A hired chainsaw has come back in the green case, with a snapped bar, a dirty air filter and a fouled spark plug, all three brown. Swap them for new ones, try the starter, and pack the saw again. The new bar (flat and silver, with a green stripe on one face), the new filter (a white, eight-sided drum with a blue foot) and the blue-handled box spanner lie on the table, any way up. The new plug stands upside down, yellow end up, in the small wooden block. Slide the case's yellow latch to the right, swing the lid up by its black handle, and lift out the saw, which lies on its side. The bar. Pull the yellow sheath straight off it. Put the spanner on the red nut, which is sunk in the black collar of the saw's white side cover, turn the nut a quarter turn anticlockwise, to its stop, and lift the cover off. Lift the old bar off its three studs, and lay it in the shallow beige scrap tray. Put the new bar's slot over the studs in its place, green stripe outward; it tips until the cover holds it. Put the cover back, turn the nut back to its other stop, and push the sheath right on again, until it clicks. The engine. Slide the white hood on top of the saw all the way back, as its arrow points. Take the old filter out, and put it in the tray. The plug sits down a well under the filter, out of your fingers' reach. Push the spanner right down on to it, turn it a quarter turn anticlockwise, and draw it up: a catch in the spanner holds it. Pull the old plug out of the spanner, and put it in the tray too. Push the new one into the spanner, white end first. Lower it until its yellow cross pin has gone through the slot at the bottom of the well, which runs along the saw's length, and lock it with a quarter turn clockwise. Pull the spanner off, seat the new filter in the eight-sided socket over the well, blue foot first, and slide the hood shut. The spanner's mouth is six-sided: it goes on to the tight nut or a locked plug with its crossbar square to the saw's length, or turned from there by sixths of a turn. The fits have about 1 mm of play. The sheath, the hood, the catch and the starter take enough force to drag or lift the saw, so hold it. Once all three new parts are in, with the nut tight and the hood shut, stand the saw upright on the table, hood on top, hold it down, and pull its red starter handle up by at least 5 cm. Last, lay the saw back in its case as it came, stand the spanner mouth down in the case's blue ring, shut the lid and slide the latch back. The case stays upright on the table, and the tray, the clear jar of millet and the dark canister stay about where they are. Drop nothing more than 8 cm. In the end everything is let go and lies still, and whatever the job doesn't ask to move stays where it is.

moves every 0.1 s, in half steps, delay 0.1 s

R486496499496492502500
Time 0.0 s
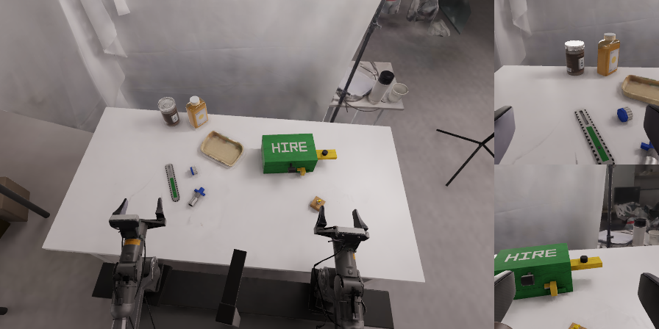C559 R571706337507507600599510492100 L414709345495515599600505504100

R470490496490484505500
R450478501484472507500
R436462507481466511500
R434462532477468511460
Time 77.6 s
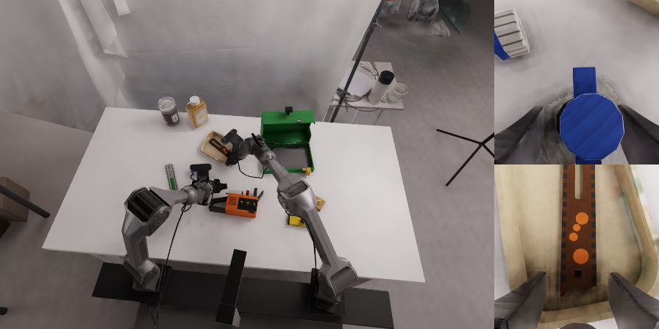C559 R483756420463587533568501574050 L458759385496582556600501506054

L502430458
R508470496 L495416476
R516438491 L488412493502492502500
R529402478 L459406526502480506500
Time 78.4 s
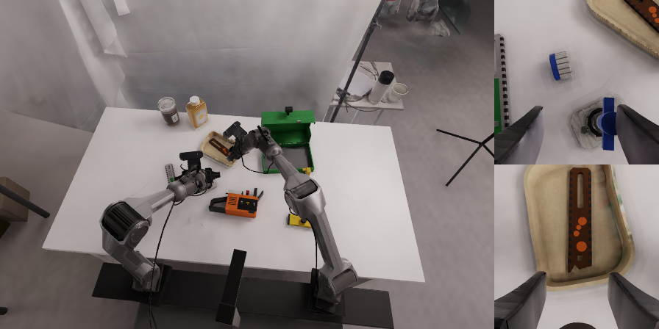C559 R487738415462586533567501574050 L449736386485582555598506518054

R521480487 L444462531492478504500
R514488491 L439480527484482501506
R510492497 L430490530476482497506
R510494497 L426494530474484495500
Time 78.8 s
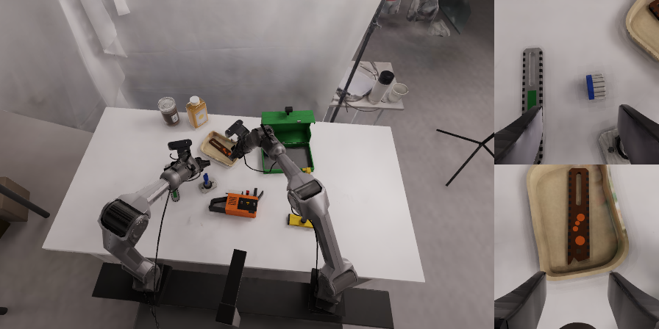C559 R489735414463587533568501574050 L437731392476586545595511530060

R508494498 L429512528471488490500
R508494500 L433528528471492486500
R506494502 L439534527471496484500
R506496500 L451540525477498483500
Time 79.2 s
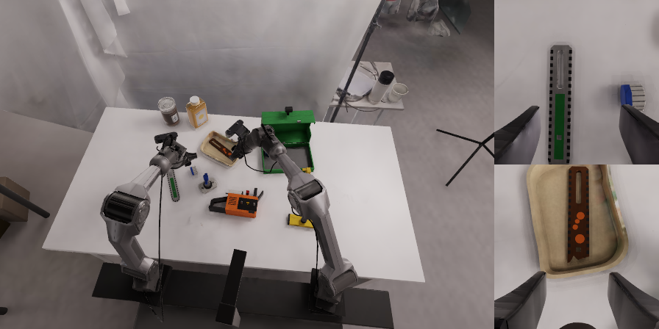C559 R490734414463587533568501574050 L425736395479594528594511533060

R502498500 L463540520485500483500
L471538518489500485500
L477530521495500486500
L483522523497500488500
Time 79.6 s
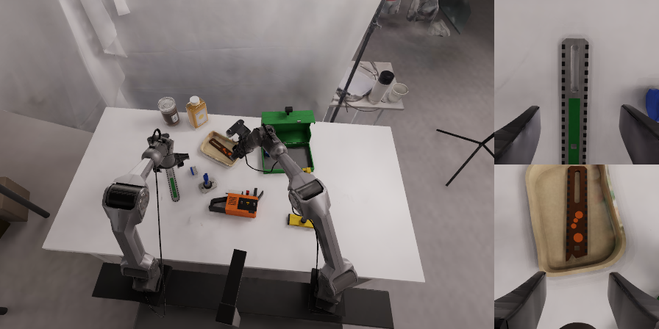C559 R490734413463587533567501574050 L419744395486597518594508532060

L487510523501500490500
L489506523502500492500
L491504523504498492500
L491504521504498494500
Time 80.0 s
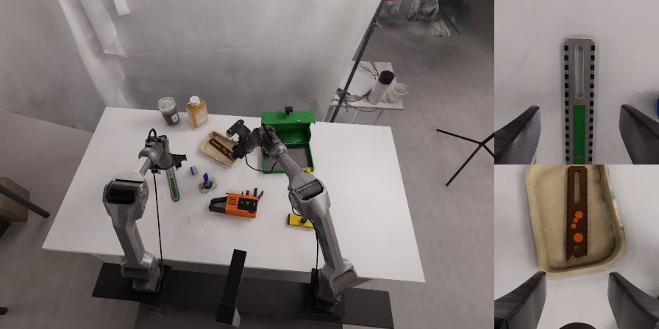C559 R490734413463587533567501574050 L417748396490598515595505531060

L491504521504498494500
L491504521504498494500
L491504519504498494500
L495498518504498494500
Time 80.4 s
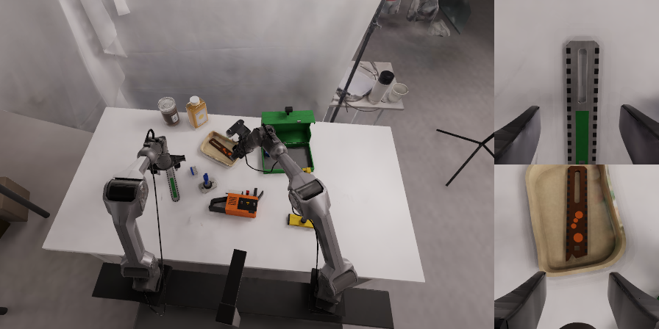C559 R490734413463587533567501574050 L416751397492599514595504531060

L497494518504498496500
L499490518504498498500
L497488516506496498500
L497488516506496498500
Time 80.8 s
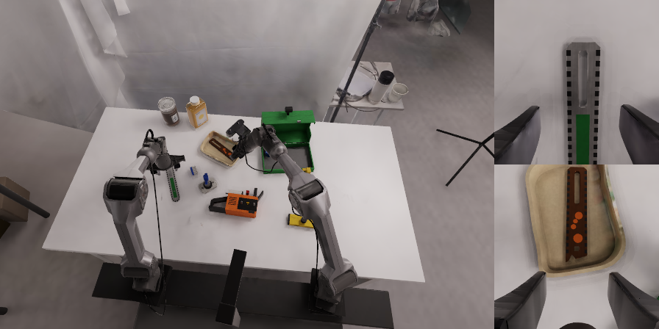C559 R490734414463587533567501574050 L416751397493599513595503530060

L499490514
L499490514
L499494510
L498496506
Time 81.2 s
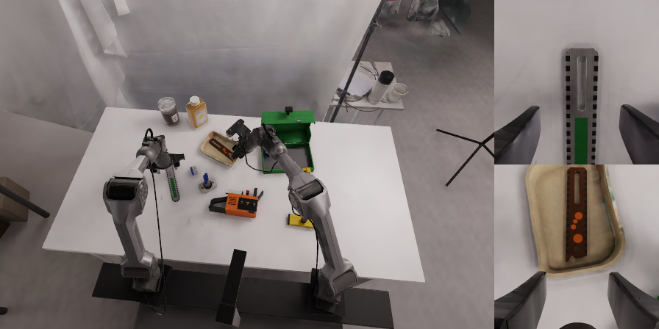C559 R490734414463587533567501574050 L416750399493599515595501531060

hold
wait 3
L500518504
L500536506
L498550508
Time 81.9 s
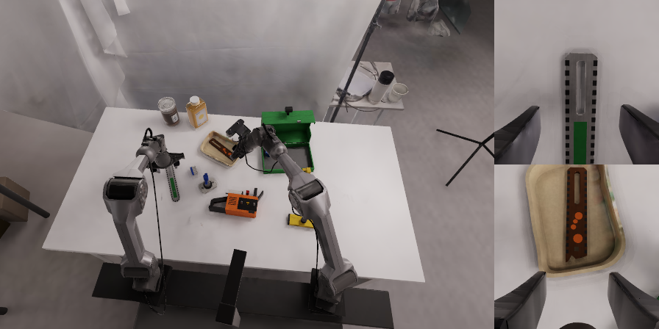C559 R490734414463587533567501574050 L415751400494599516595501532060

L498556506
L498554502
L498552498
L498534494
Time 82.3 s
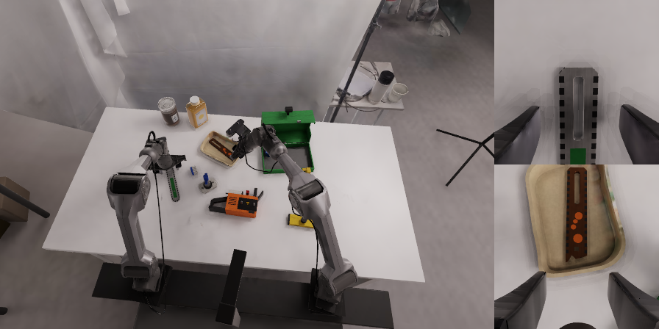C559 R490734414463587533567501574050 L415760402494598517595500531060

L498520492
L497510490
L497508490
L497508490
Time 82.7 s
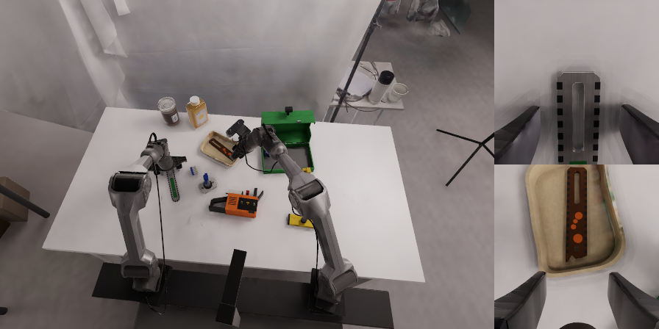C559 R490734414463587533567501574050 L415761403494598517595500531060

L497508490
L499506490496500500460
L500504494498500500460
L500504494498502500460
L500502496498502500469
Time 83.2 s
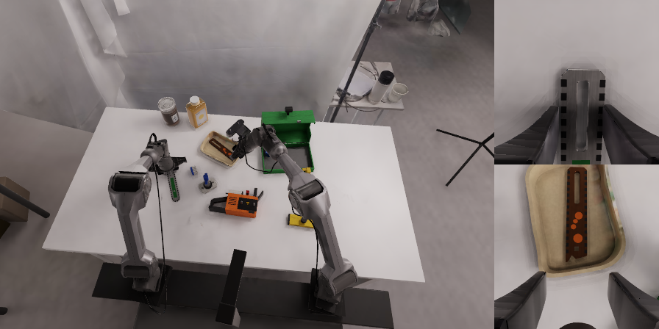C559 R490734414463587533567501574050 L415762402494598516595501532032

L500502496498502500469
L500502496498500500469
L500502496
L500502496
L500502496
L500502496
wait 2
R514484493502502500500 L502472496
R525470489502504498500 L504442498
R535460484504506498500 L506418500
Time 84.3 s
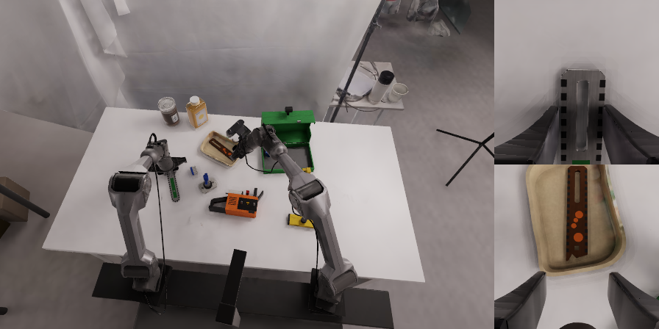C559 R491733412463587532568501574050 L415761400494599513595502532032

R559430479508512496500 L533388512508492496490
R578410470510516495500 L559368521516484493490
R590404453512518491500 L589368515517474489490
R591406439513518489500 L608376506517470485490
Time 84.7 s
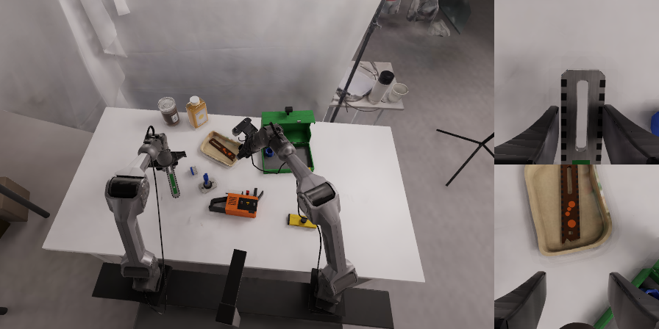C559 R499723408467587536571498570050 L419748400494599514593500537032

R572428430511512487500 L604398496515470483490
R556448429509508487500 L594416493515472483490
R542462428509506487500 L588426491513472483490
R525476449508504492500 L564442499513480487490
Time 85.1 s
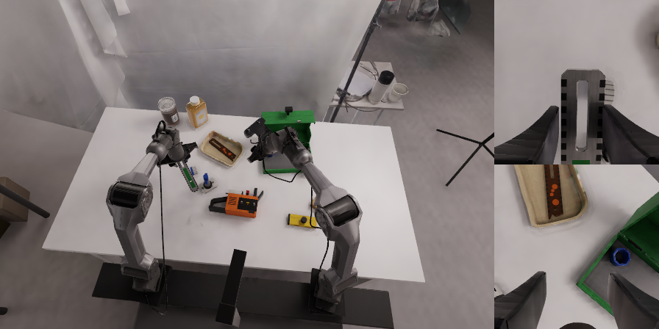C559 R511711397475587543575489565050 L434735398497599517585493552032

R511486441507498490500 L566446494513480487490
R504494430507494488500 L576450490513480485490
R501498416507492486500 L587448483513476481490
R503496440505494490500 L567456488511482485490
